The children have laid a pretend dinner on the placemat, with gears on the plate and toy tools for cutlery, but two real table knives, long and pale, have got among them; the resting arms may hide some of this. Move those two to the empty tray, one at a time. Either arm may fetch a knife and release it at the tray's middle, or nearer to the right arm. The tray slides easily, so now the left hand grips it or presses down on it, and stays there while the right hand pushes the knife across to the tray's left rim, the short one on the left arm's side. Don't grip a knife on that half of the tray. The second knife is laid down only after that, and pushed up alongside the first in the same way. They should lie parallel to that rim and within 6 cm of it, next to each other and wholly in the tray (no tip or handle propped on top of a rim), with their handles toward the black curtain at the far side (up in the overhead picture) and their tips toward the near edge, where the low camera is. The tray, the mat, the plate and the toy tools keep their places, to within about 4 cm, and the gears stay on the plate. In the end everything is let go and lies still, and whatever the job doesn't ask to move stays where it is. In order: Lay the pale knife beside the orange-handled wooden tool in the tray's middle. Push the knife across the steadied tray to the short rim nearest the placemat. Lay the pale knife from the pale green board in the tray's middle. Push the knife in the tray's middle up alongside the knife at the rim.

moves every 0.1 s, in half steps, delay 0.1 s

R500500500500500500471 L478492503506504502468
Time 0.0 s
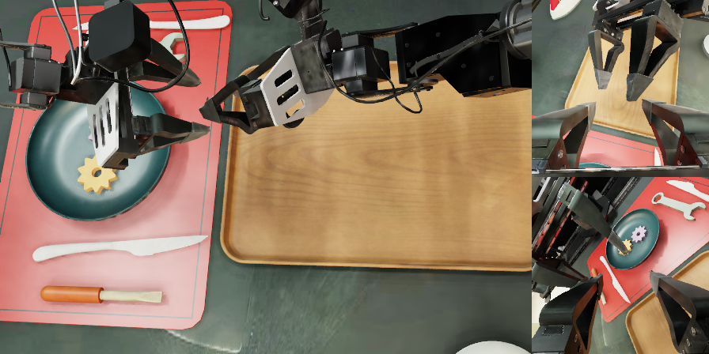C567 R454665333410543512539564566061 L452663330574567509484505599061

R500500500500500500471 L456484504515510504468
R500500500500500500483 L431472494530526511481
L415470482542542518500
L439484455547554527500
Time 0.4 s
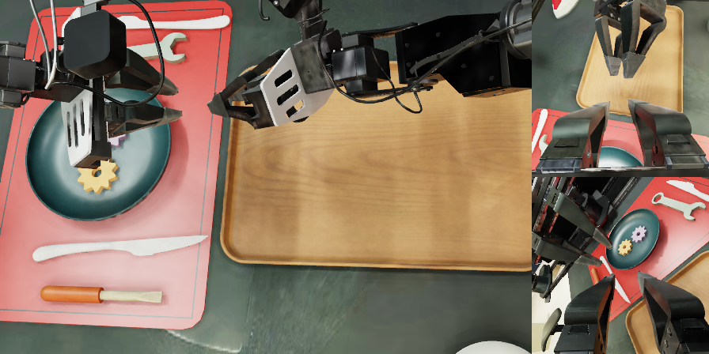C567 R454665333410543512539564566032 L443662331570570510494491599030

L466498436547560531500
L501510417544564534500
L521520408541566535500
R479500507508500493500 L532532393540568534500
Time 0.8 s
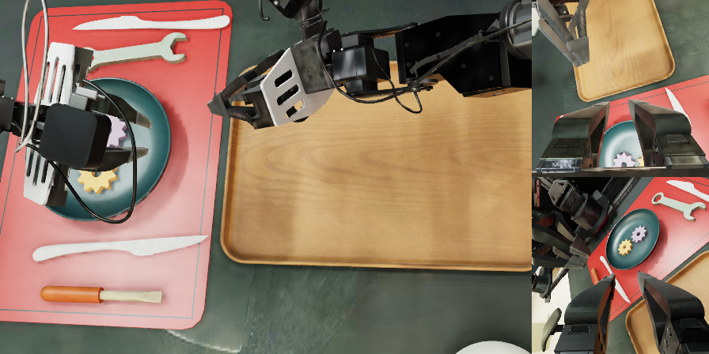C567 R454665333410543512539564566032 L438665318556583508541464584030

R458500515515498487500 L537536384537568534500
R414496516528492477500 L532544375537570534500
R382494517537488468500 L527548371537570534500
R360504497541480461500 L514550371535568533500
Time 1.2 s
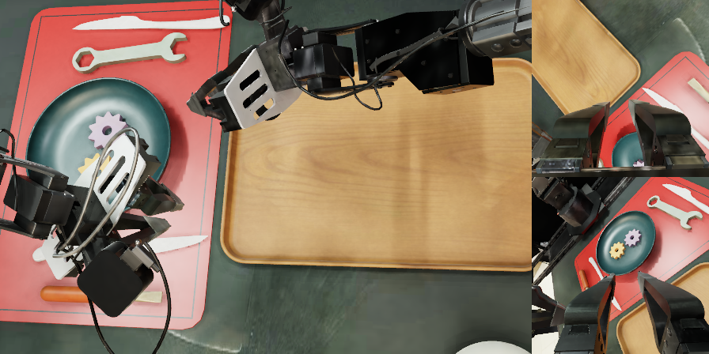C567 R445667335416552515545551573032 L442673300541591509575461553030

R354514480540474455500 L503548373534568531500
R360528449533468452500 L492538393527560527500
R370534429528464451500 L485528409523554523500
R396540406521458453500 L486512436516540515500
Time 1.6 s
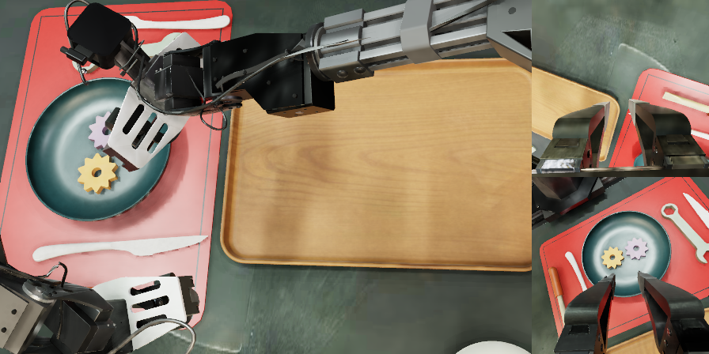C567 R421675332432571518540516590032 L442683280526595515596472510030

R414544392517454455500 L486502453511528511500
R440534395514454463500 L494492472503516505500
R459526402509458469500 L500488484502508501500
R476506423504468478500 L505486491
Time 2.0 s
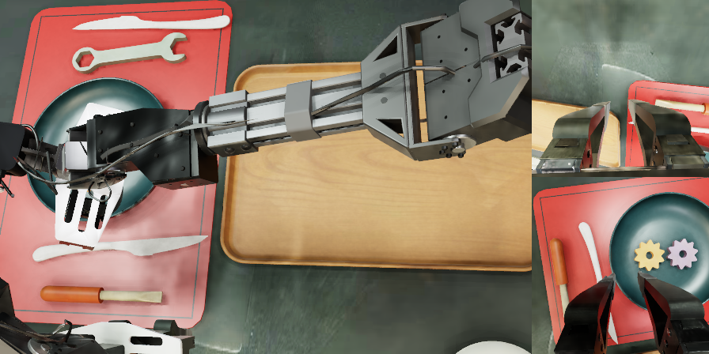C567 R408688314452587511514495599032 L439686274521596518598480492030

R486496443501476486500 L503486492
R489478469501488496500 L505486491
R490470484 L503486492
R489466494499500507500 L502486494
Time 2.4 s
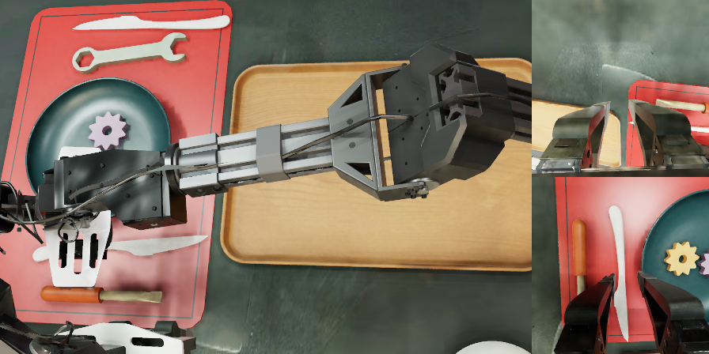C567 R407692305462592507500492600032 L440686274521596518598480492030

R490464497499500507500 L501490496
R490466497499500507500 L501490496
R491466498499500507500 L500492497
R491468498499500507500 L501492498
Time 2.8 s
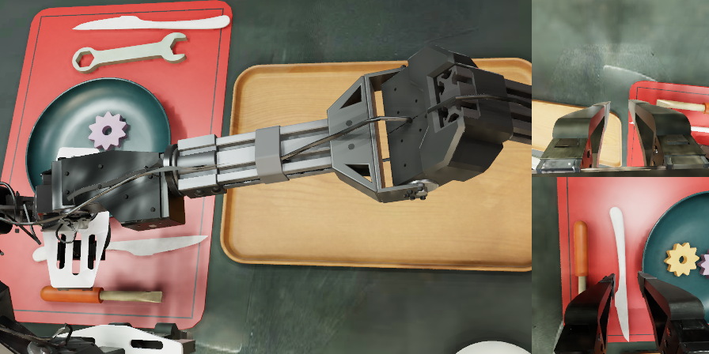C567 R407692305461592507500492600032 L440685273521596518598480492030

R492472497 L503492500
R494472498 L503494500
R494476498
R497484500
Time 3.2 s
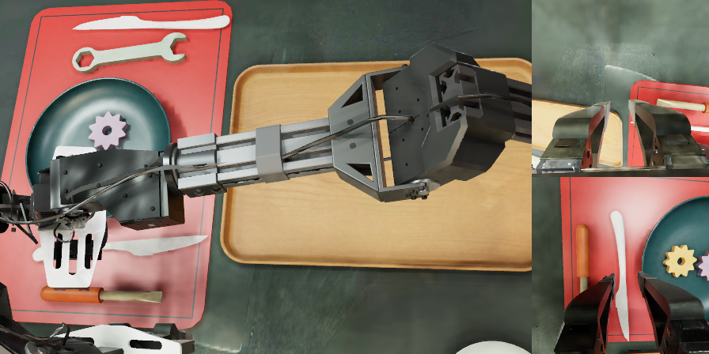C567 R406690305460591507500492600032 L440685273522596518597479492030

R500494500
hold
hold
R503504500
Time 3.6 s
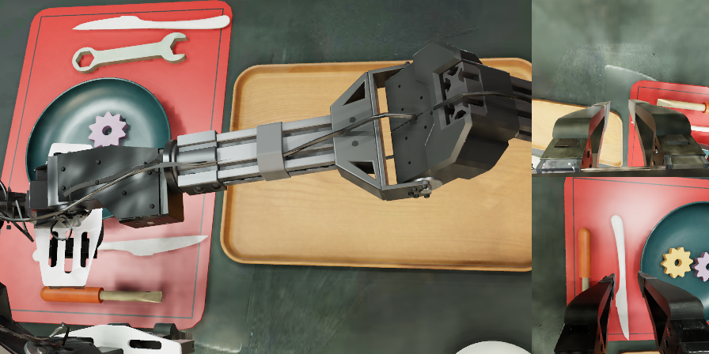C567 R406688305458591507500492600032 L440684273522596518597479492030

R503504500
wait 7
R497520500500500500493
R497542500500500500493
R498562499
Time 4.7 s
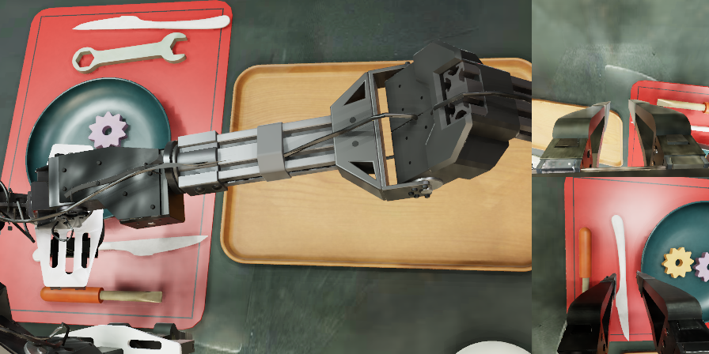C567 R405689305458590507500492600027 L440684273522596517597479492030

R500576497
R503582500
R506582499499500494500
R507572501499500494500
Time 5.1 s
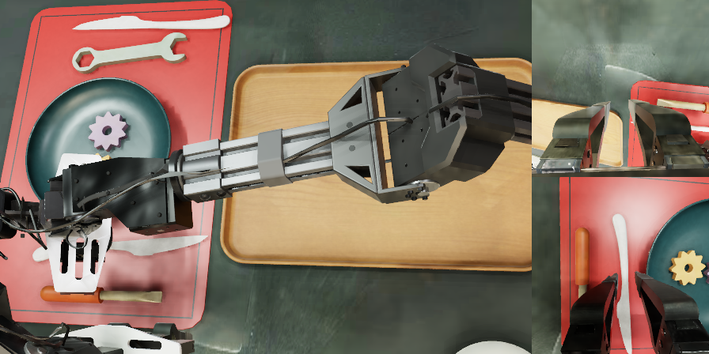C567 R404696304456590507500493600026 L440684273522596517597479492030

R506564499499502494500
R506550499499502494500
R507542501501500493500
R507534501501500493500
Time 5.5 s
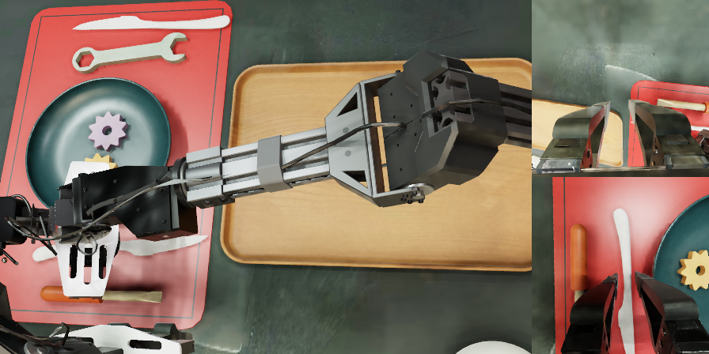C567 R404700304456590506500493600026 L440684273522596517597479492030

R507532501
R504530501
R503528500
R500520500
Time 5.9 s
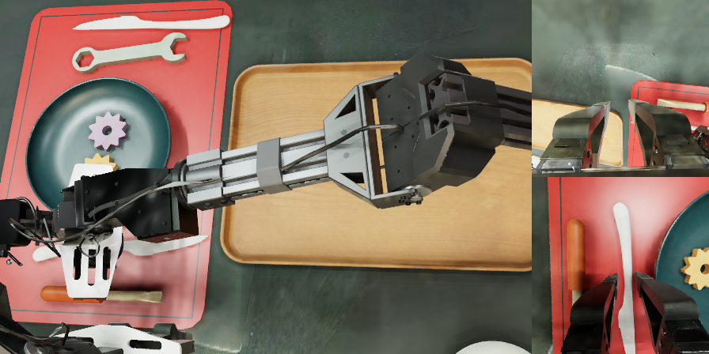C567 R405703304458591507500493600026 L440684273522596517597479492030

R500508500
hold
hold
hold
R500504500500500500474
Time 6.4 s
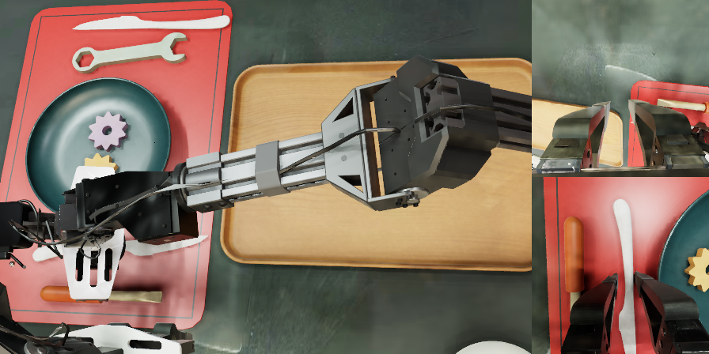C567 R405704304459591507500493600026 L440684273522596517597479492030

R500502500500500500474
R500502503500500500488
R502502501500500500490
R502502501500502500491
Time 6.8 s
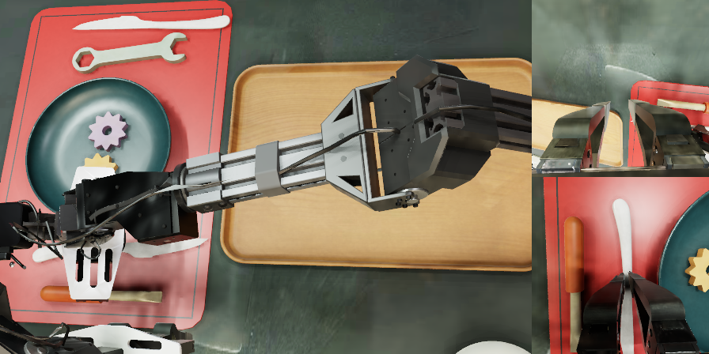C567 R405705304459591507500493600010 L440684273522596517597479492030

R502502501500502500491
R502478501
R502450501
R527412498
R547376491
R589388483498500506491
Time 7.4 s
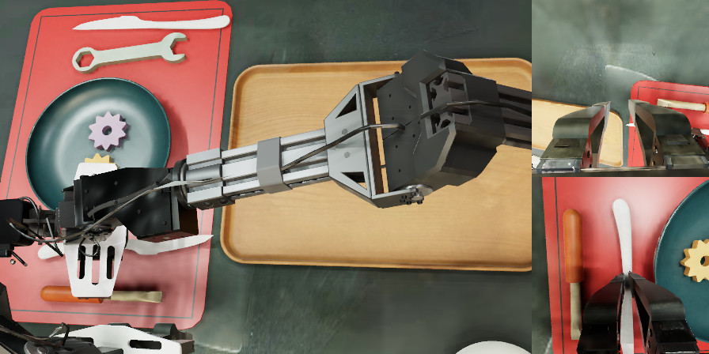C567 R409700305462592507500492600010 L440684273522596517597479492030

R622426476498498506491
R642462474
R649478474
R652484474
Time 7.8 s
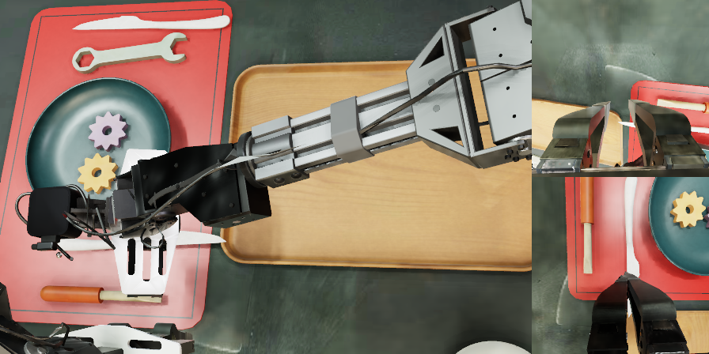C567 R430690302460592506500493600000 L440684273522596517597479492030

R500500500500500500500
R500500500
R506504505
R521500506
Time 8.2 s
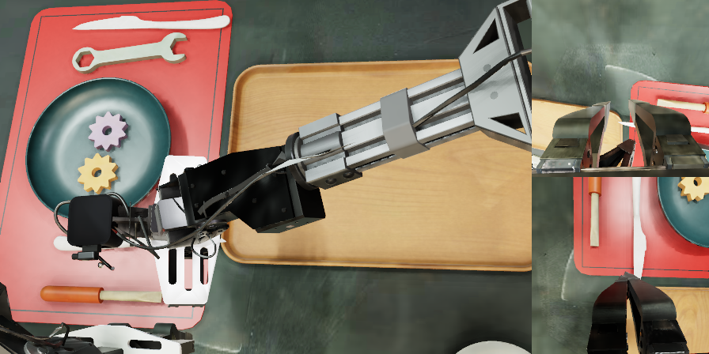C567 R438689299460592506499493600000 L440684273522596517597479492030

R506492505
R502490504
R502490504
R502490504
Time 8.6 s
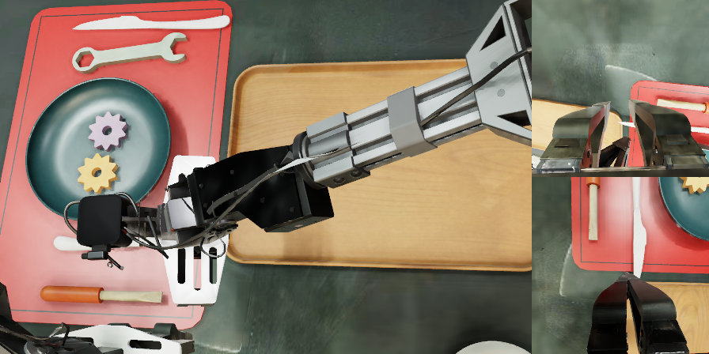C567 R439690299460592506499493600000 L440684273522596517597479492030

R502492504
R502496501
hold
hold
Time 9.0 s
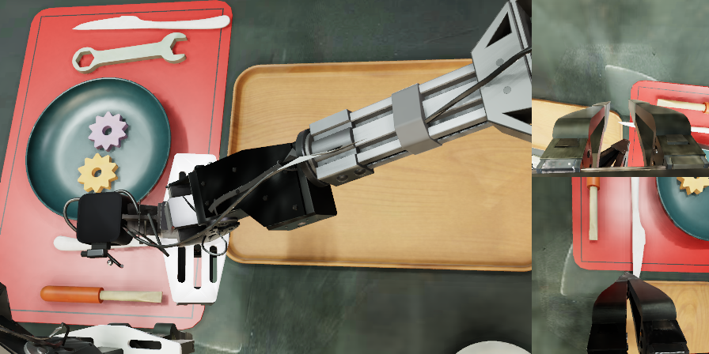C567 R439689299460591506500494600000 L440684273522596517597479492030

hold
R481504505498500499525
R458508508497502495525
R431516514495502494517
R416524516495502491500
R410524518493500489500
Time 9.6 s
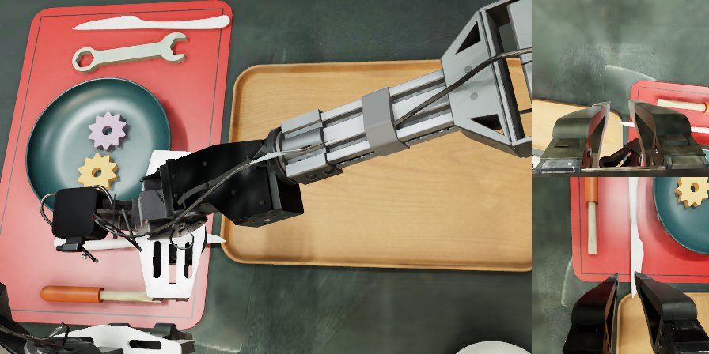C567 R432689301462592505501495600024 L440684273522596517597479492030

R408524517493500489500
R409524515493500492500
R412522515495500494500
R435536512
